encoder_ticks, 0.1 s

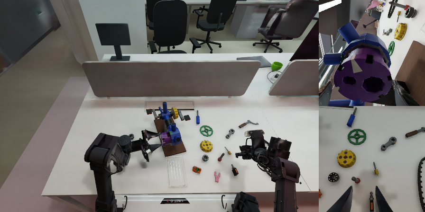R joints -22 41 53 -59 -20 -21, 222 -332 219, 70 7 -71, 10 -100 0, 29. L joints -13 108 28 84 62 75, 312 64 138, 25 -97 0, -23 -7 -97, 77. Camera -120 72 890, 67 0 -74, -1 -100 0
1801,2517,2657,1379,1823,1810,29,1899,3277,2364,3007,2751,2904,77

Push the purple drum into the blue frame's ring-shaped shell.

1801,2517,2657,1379,1823,1810,30,1888,3281,2371,3004,2737,2905,36
